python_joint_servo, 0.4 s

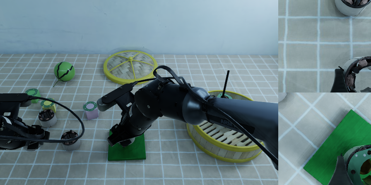R joints 42 121 -90 1 39 -1, 365 51 53, 31 30 -90, 70 -72 0, 45. L joints -3 89 -43 0 21 -1, 340 290 58, 46 -1 -89, -2 -100 0, 45. Camera 11 20 514, 75 -1 -67, -1 -100 1
right.servo_j([0.731, 2.116, -1.580, 0.023, 0.684, -0.015])
right.gripper.move(0.045)
left.servo_j([-0.049, 1.549, -0.744, 0.003, 0.366, -0.019])
left.gripper.move(0.045)

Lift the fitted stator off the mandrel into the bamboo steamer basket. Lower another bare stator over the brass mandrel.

right.servo_j([0.576, 1.983, -1.549, 0.175, 0.765, -0.319])
right.gripper.move(0.038)
left.servo_j([-0.227, 1.515, -0.865, 0.044, 0.506, -0.084])
left.gripper.move(0.038)
